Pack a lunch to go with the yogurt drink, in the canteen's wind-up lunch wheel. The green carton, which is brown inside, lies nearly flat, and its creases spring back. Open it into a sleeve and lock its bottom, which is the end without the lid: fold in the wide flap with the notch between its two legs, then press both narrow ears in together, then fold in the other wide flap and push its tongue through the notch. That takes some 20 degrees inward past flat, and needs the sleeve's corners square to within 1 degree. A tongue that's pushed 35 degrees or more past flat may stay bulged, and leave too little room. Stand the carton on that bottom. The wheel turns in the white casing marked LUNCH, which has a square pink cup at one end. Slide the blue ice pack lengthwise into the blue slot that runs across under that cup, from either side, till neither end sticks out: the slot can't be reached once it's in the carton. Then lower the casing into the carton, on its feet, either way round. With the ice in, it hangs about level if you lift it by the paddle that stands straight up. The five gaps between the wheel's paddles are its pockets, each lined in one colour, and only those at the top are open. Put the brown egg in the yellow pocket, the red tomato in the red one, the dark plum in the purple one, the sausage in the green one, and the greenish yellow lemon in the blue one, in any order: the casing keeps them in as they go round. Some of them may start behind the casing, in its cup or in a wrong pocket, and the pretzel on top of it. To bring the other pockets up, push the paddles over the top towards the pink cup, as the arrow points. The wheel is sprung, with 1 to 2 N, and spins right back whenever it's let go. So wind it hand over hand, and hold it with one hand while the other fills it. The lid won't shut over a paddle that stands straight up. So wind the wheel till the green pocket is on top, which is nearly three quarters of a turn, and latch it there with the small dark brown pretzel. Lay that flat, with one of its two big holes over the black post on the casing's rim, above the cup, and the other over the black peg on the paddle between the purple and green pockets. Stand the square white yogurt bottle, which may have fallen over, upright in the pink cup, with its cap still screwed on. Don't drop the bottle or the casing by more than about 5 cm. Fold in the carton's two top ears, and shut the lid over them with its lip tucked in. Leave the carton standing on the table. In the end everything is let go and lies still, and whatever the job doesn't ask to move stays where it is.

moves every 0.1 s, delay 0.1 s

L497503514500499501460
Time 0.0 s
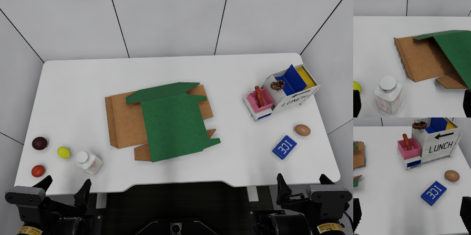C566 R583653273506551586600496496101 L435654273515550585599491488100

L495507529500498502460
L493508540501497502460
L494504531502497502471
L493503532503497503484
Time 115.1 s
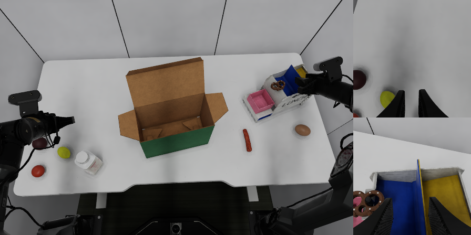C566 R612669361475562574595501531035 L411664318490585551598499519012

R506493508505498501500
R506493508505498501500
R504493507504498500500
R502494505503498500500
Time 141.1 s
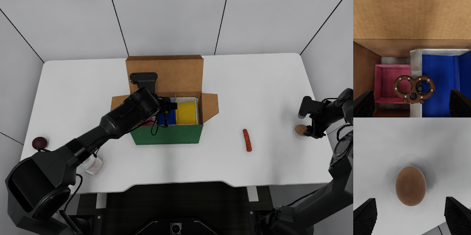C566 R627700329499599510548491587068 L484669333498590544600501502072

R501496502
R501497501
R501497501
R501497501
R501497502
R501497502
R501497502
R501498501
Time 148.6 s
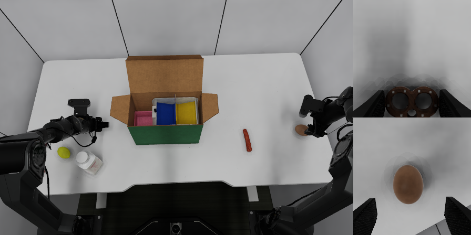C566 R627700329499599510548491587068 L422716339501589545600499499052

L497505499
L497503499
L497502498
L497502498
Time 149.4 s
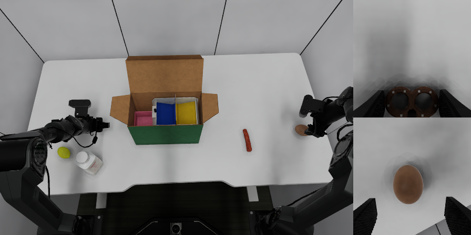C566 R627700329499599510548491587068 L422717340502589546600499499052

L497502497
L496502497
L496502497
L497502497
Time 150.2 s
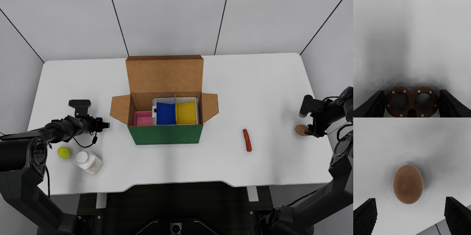C566 R627700329499599510548491587068 L422717340502589546600499499052

L497502497
L497502497
L497502497
L497502497
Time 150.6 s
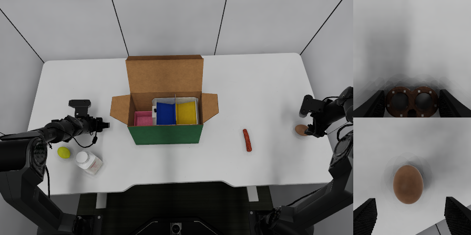C566 R627700329499599510548491587068 L422717340502589546600499499052

L497502497
L497502497
L497502497
L497502497
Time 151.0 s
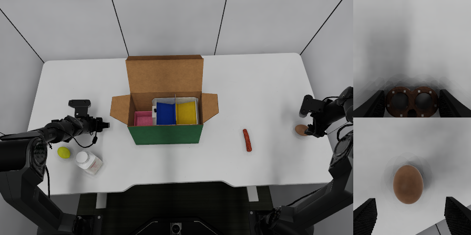C566 R627700329499599510548491587068 L422717340502589546600499499052

L497502497
L498502497500499500517
L498502497500499500517
L498502498500499500511
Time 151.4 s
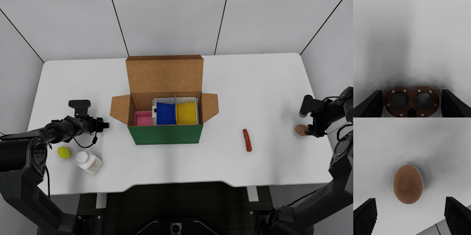C566 R627700329499599510548491587068 L422717339501589546600499499066

L498501500
L498500500
hold
L498492500
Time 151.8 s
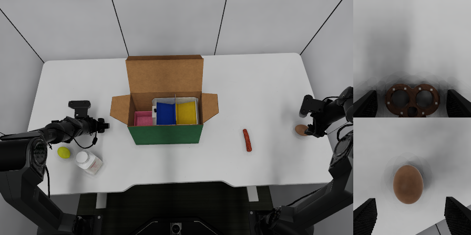C566 R627700329499599510548491587068 L422717339501589546600499500067

L498484500
L499475497499499499500
L499475496498498500500
L496467494497496500500
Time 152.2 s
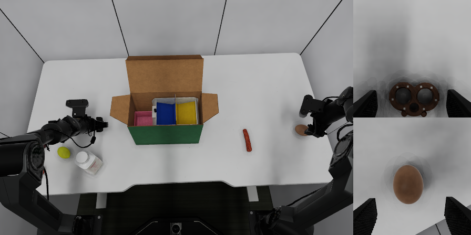C566 R627700329499599510548491587068 L422713338502589545600498501067

L489473489496490500500
L485480483494484498500
L482489479493480497500
L480492476492479497500
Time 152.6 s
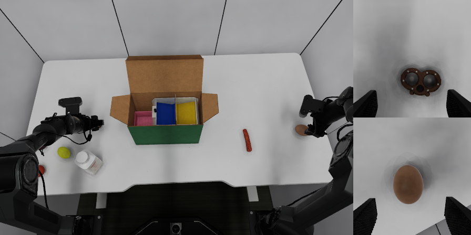C566 R627700329499599510548491587068 L418707333497592539599497515067

L480493475492479497496
L480494473491479496500
L480495472491479496500
L481495472491480496500
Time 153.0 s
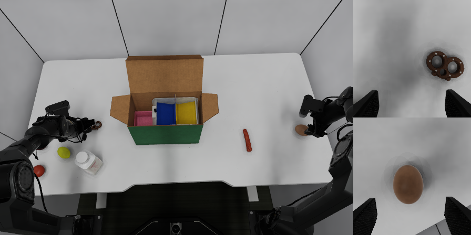C566 R627700329499599510548491587068 L412705325493595529592495539064

L481495472491480497500
L482495472491480497500
L487495481494486498500
L488495482495487498500
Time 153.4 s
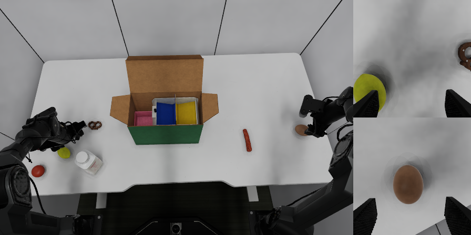C566 R627700329499599510548491587068 L407704317491598518582496558064

L488495484495488498500
L488494484495487498500
L492495489497491499500
L494494492498492499500
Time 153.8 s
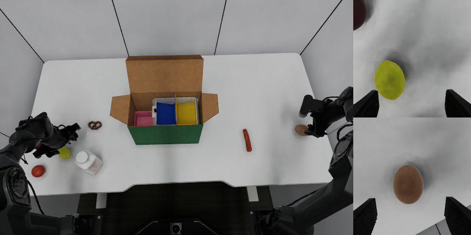C566 R627700329499599510548491587068 L404704312492599511574499567064

L494494493498493499500
L493494493498492499500
L493494493498492499500
L494493494498492499500
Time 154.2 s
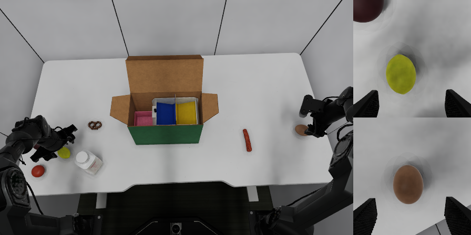C566 R627700329499599510548491587068 L402704309492599508570500572064

L494493494498492499500
L495494496499494499500
L497494498500496500500
L498494501
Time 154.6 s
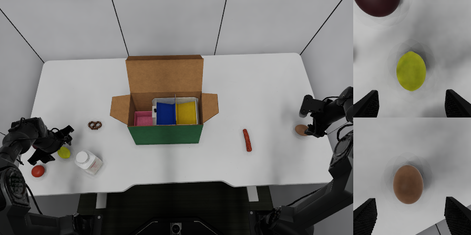C566 R627700329499599510548491587068 L400703307492600505566501575064

L499494501
L499495501
L499495501
L499495501
L499495501
L499495501
L499496501
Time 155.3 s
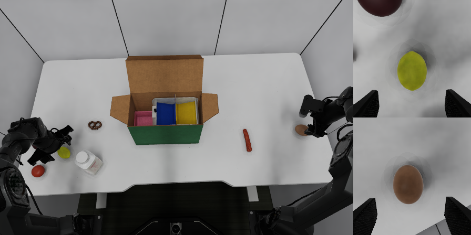C566 R627700329499599510548491587068 L400703308492600505565501576064

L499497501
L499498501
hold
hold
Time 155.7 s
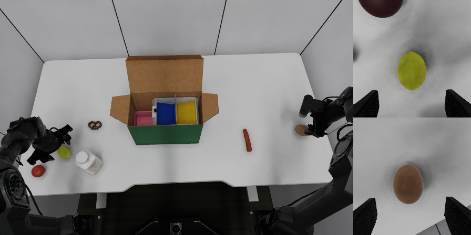C566 R627700329499599510548491587068 L400702308492600506564501576064

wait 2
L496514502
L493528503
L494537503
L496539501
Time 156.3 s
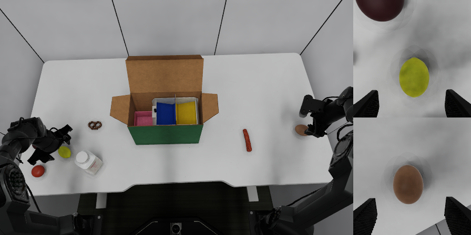C566 R627700329499599510548491587068 L399708309492600506563500577064

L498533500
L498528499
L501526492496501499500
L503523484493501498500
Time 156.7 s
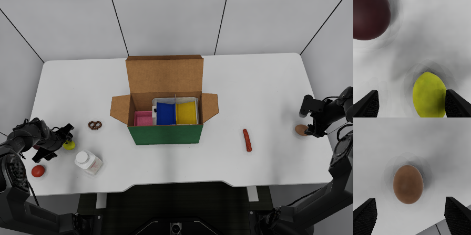C566 R627700329499599510548491587068 L397713314491599513563496577064

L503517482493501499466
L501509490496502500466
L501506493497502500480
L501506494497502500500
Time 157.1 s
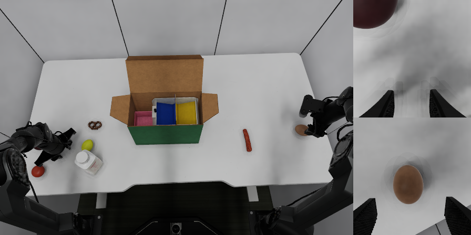C566 R627700329499599510548491587068 L398716310492599508563499578030

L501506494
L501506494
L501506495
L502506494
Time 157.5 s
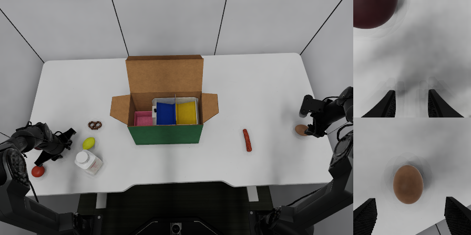C566 R627700329499599510548491587068 L398716310492599508563499577030

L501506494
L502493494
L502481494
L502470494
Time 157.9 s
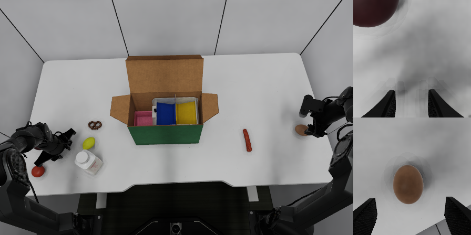C566 R627700329499599510548491587068 L398714309492599506563500578030

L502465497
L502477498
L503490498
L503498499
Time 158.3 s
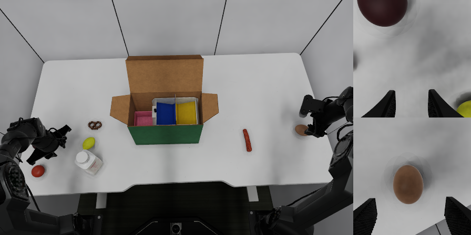C566 R627700329499599510548491587068 L398705308491599505563501577030

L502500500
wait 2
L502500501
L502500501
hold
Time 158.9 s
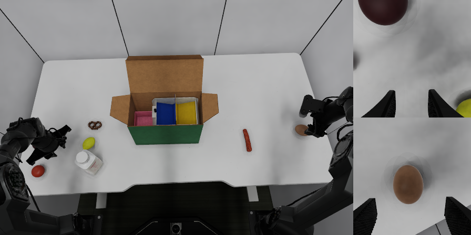C566 R627700329499599510548491587068 L398705308491599506564501577030

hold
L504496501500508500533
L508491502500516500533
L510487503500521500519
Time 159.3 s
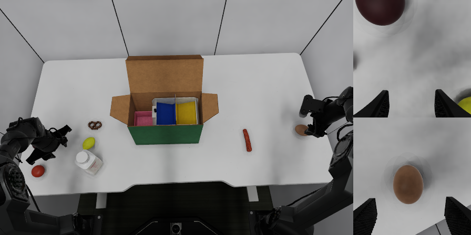C566 R627700329499599510548491587068 L399704309492599506569501572060

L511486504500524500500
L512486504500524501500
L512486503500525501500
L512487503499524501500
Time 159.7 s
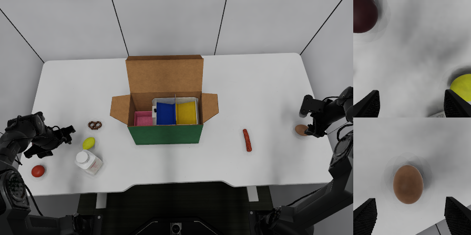C566 R627700329499599510548491587068 L402699310494599509586501551062

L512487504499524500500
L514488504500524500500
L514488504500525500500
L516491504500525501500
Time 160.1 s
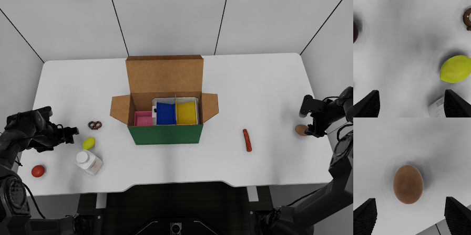C566 R627700329499599510548491587068 L406695311497599510597501526062

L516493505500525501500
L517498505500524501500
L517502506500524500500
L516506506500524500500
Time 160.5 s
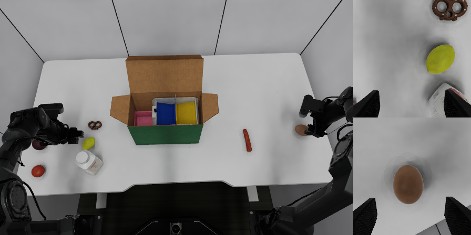C566 R627700329499599510548491587068 L411693313499599510600501498062

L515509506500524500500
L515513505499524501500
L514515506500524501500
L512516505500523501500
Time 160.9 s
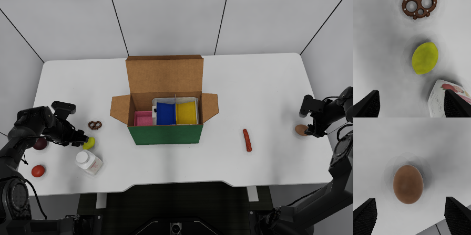C566 R627700329499599510548491587068 L415695315501600510596501471062

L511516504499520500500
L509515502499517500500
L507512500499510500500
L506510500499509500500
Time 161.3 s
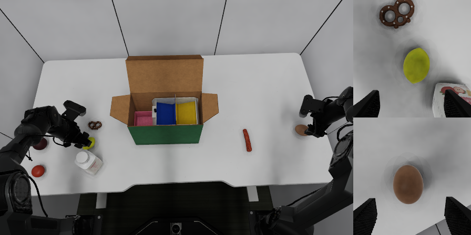C566 R627700329499599510548491587068 L418698316503599510588502453062

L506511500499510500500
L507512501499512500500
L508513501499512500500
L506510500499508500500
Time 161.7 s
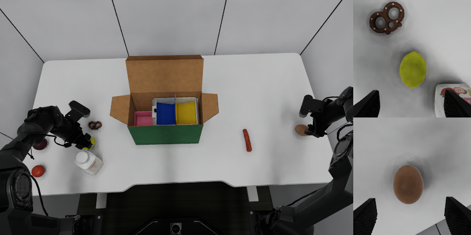C566 R627700329499599510548491587068 L419700317504600509582501443062

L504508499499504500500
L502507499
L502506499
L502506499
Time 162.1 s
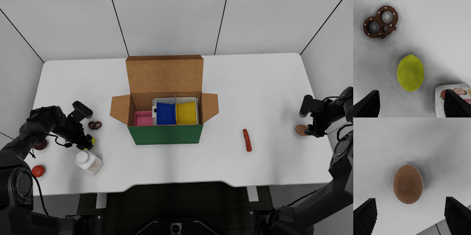C566 R627700329499599510548491587068 L420701317505600508580501440062

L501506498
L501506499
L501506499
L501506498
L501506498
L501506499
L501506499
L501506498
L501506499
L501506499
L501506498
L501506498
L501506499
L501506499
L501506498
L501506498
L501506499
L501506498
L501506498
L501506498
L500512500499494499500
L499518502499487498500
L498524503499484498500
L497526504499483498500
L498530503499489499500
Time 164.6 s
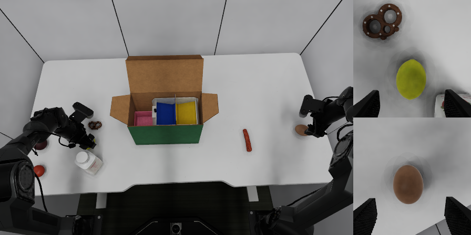C566 R627700329499599510548491587068 L420706318505600508587500450062

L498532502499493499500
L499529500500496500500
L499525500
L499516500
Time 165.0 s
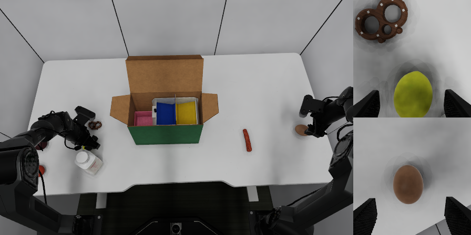C566 R627700329499599510548491587068 L420715319505600508589499454062

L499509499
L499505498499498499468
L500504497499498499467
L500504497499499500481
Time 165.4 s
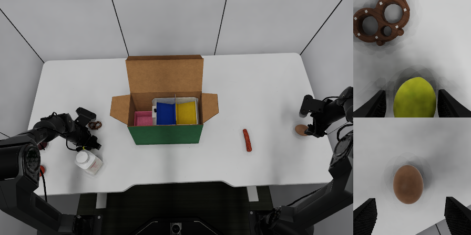C566 R627700329499599510548491587068 L420717319505599509589499455038

L499504497499499500493
L499504497499499500493
L499504497499499500493
L499504497
L499504497
L499491497
L499479496
L499468496
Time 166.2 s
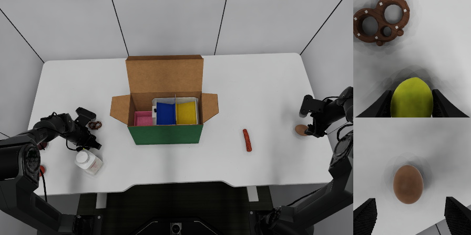C566 R627700329499599510548491587068 L420715318506599509589499455037

L498461498
L497472500
L497485500
L496494499
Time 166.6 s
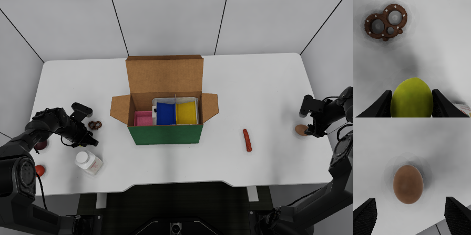C566 R627700329499599510548491587068 L421706318506599508590498456037

L496497500
L496497500
L497496500
L497496500
L497496500
L496497500
L497497500
L497497501
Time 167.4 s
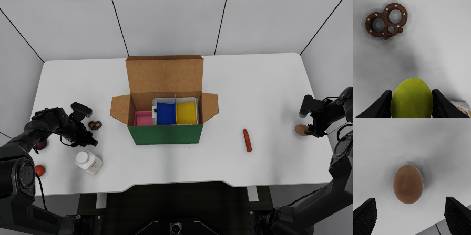C566 R627700329499599510548491587068 L420706318506599508590498456037

L498498501
L498497501
L498497501
L498498501
L498498501
L498498501
L498498501
L498498501
L498498501
L498498501
hold
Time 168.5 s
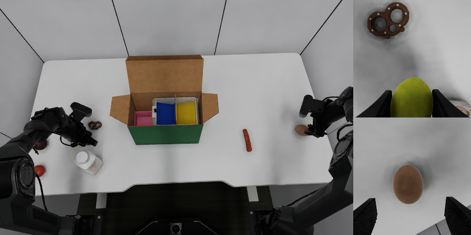C566 R627700329499599510548491587068 L420705318506599508590499456037

hold
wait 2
L510478502506502500490
L519457504512504500490
L527442504517506499504
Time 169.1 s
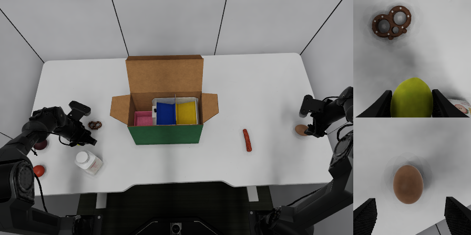C566 R627700329499599510548491587068 L421699319505599515589502455036

L530440503518507498500
L531440503517507497500
L532439504517506496500
L533438505517506495500
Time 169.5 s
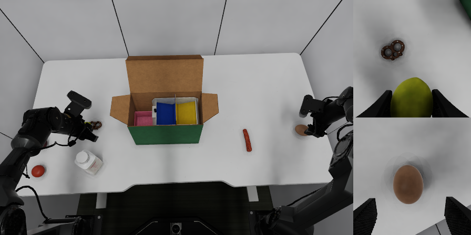C566 R627700329499599510548491587068 L430678321507594534585512449036

L535438505517507494500
L543447506513510493500
L552456508509512493500
L554475508503513494500
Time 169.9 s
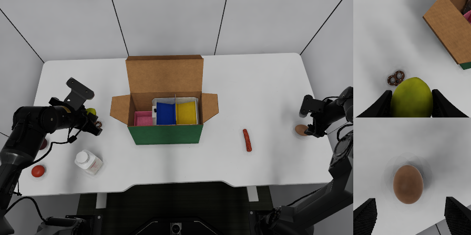C566 R627700329499599510548491587068 L442659324516586549580517443036

L552491507498512495500
L550503507494512497500
L536506505495508498500
L536507505495508498500
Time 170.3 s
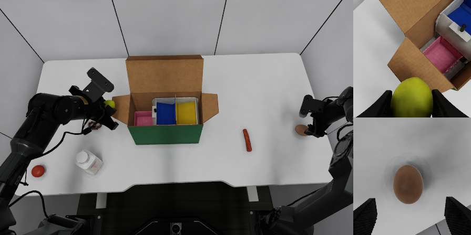C566 R627700329499599510548491587068 L456656327524586544572515433036

L540507506495508497500
L547508507494509497500
L537507504495507498500
L537508504495507498500
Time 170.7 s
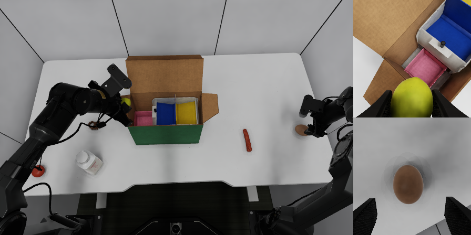C566 R627700329499599510548491587068 L468658329528588538566511426036

L541508504495507498500
L547509506495508498500
L537508503496506498500
L536510503495506498500
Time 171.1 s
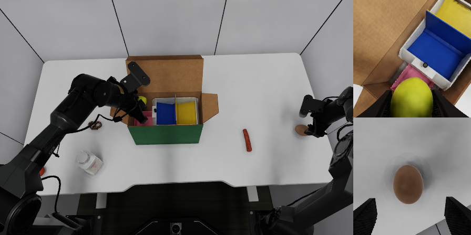C566 R627700329499599510548491587068 L479660332531589533560508421036

L539513504494506498500
L546516505494507498500
L534513502495505499500
L524523500494502500500
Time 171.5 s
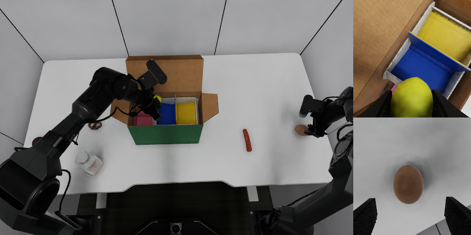C566 R627700329499599510548491587068 L490663334534590527555504417036

L517533500493501500500
L515534500494501500500
L514534501496501499500
L512533501
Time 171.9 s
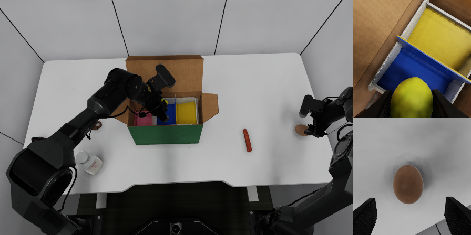C566 R627700329499599510548491587068 L492672334532592521555500416036

L511533501
L511533501
L507528500499501500514
L505519499499501500514
